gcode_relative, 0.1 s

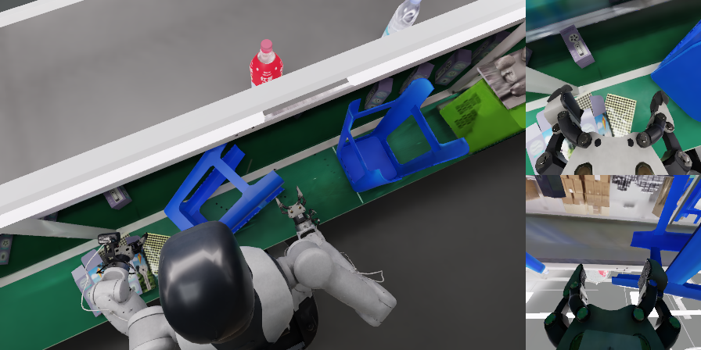R 267 -317 211, 100 6 6, -5 99 -11, 97. L 354 349 222, 78 -22 -59, -28 -96 -2, 120. Camera 101 -136 1336, 24 -10 -97, -40 -92 0

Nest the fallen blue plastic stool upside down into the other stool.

T1 G91 G1 X-7.4 Y19.3 Z-1.3 A-0.5 B0.0 C0.7 S95.7
